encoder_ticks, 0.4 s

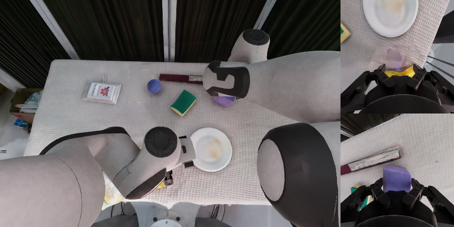R joints 2 29 -2 -118 2 147 -25, 590 -244 53, -1 0 -100, -35 -94 0, 85. L joints -6 5 -32 -157 8 161 -16, 298 -7 68, -1 0 -100, -97 -25 1, 85. Camera 193 -32 831, 36 2 -93, 3 -100 -1
2075,2380,2028,707,2066,3718,1761,85,1975,2103,1681,261,2138,3877,1868,85

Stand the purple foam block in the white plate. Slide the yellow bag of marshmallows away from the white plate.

2076,2396,2029,713,2067,3728,1766,45,1912,2214,1805,279,2348,3958,1726,85
